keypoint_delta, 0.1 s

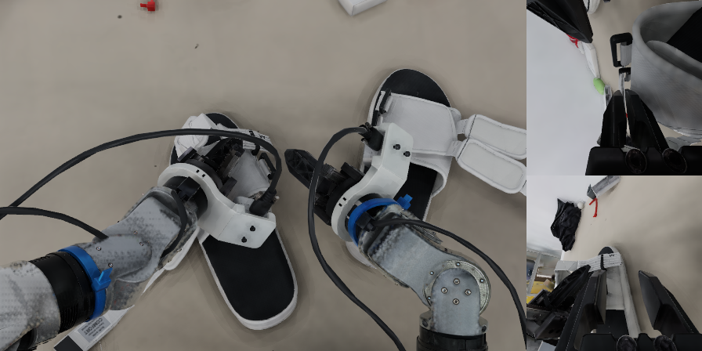R 44 593 311, -50 42 75, 66 75 2, 36. L -32 592 331, 40 46 79, -44 86 -27, 2. Camera 661, 0 89 45, 100 0 0

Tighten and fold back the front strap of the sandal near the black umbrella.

R497501501504504500495500496 L499501500501498501497505498
